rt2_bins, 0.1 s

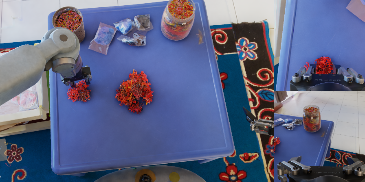R 302 -334 191, 78 22 -58, 26 -97 -1, 104. L 460 178 18, 0 -1 -100, 14 -99 1, 38. Camera 117 26 994, 29 -3 -96, -11 -99 0

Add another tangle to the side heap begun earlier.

0 128 128 128 128 128 128 0 127 128 133 128 128 128 162
